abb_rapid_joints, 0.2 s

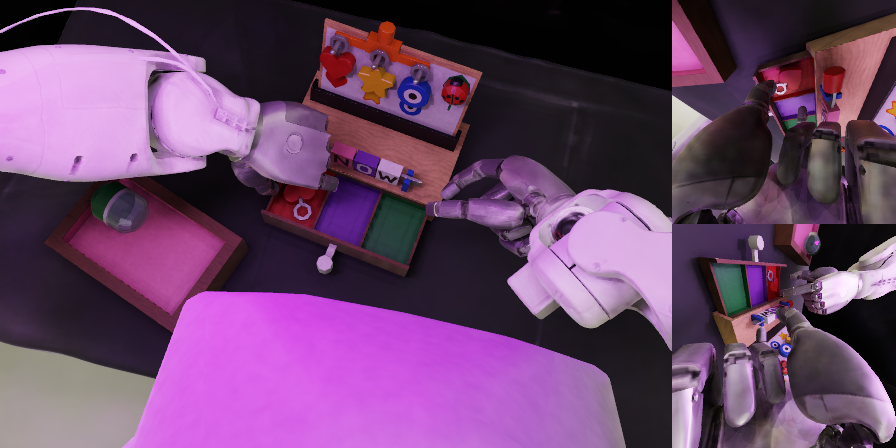R joints 105 -48 -38 112 -19 -24 -26, 409 -53 147, -12 76 -64, -70 39 59, 31, tips -49 -75 199, -45 -114 197, -26 -77 97, -6 -78 92, 12 -86 82. L joints 112 -37 -55 94 -121 -20 15, 423 129 86, 17 6 -98, 34 -94 1, 51, tips -52 67 197, -50 130 197, -27 81 95, -5 83 90, 13 89 80. Camera 174 24 794, 27 6 -96, 21 -98 0
T_ROB_R: MoveAbsJ [105.5,-48.4,-37.5,112.4,-19.0,-24.2,-25.6], vmax, fine, tool0;
T_ROB_R: g_MoveTo 30.9;
T_ROB_R: Set_thumb [-49.2,-75.2,198.9];
T_ROB_R: Set_index [-45.5,-113.9,197.5];
T_ROB_R: Set_middle [-26.2,-77.0,96.6];
T_ROB_R: Set_ring [-6.3,-78.5,91.7];
T_ROB_R: Set_little [12.2,-85.6,82.5];
T_ROB_L: MoveAbsJ [112.1,-36.7,-54.7,94.1,-120.6,-20.3,15.1], vmax, fine, tool0;
T_ROB_L: g_MoveTo 50.8;
T_ROB_L: Set_thumb [-52.0,66.9,197.0];
T_ROB_L: Set_index [-50.1,129.8,197.5];
T_ROB_L: Set_middle [-27.0,80.9,94.5];
T_ROB_L: Set_ring [-5.3,82.9,90.2];
T_ROB_L: Set_little [12.6,89.0,79.6];

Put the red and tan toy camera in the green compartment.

T_ROB_R: MoveAbsJ [105.5,-47.0,-39.1,110.2,-25.3,-21.7,-25.3], vmax, fine, tool0;
T_ROB_R: g_MoveTo 33.3;
T_ROB_R: Set_thumb [-48.9,-75.9,198.7];
T_ROB_R: Set_index [-45.2,-113.2,197.3];
T_ROB_L: g_MoveTo 52.1;
T_ROB_L: Set_thumb [-51.9,67.2,197.0];
T_ROB_L: Set_index [-49.9,129.4,197.4];
T_ROB_L: Set_middle [-27.1,80.9,94.4];
